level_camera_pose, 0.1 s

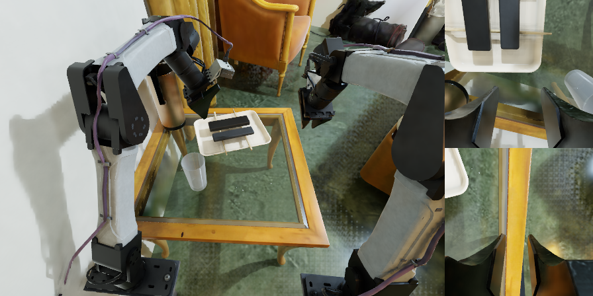R 249 426 497, 1 87 49, 100 0 -1, 28. L -79 382 534, 45 89 10, 23 0 -97, 51. Camera 567, -4 73 69, 100 5 0
R562606374501587549600500499028 L480596384545589510523500403051

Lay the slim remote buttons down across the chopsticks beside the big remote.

L480596384545589510523499403052
